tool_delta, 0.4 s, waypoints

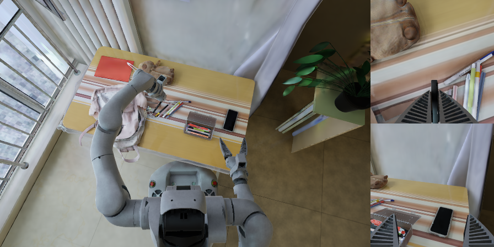R 264 1079 286, 0 38 93, 100 -1 1, 119. L -134 1213 600, 13 97 22, 85 0 -53, 11. Camera 1277, 1 94 33, 100 -1 0

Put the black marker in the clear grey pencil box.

L503508487500500503489
